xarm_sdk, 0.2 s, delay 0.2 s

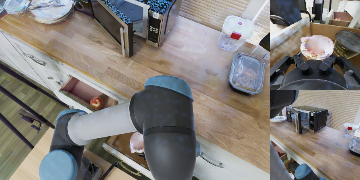R 269 -164 -153, -28 77 -57, 94 34 0, 85. Camera 81 -239 879, 39 23 -89, 51 -86 0
arm.set_servo_cartesian([268.8, -164.4, -153.2, 180.0, -55.2, 109.9])
arm.set_gripper_position(848)

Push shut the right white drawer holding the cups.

arm.set_servo_cartesian([276.0, -183.3, -139.8, 179.9, -55.1, 109.9])
arm.set_gripper_position(850)
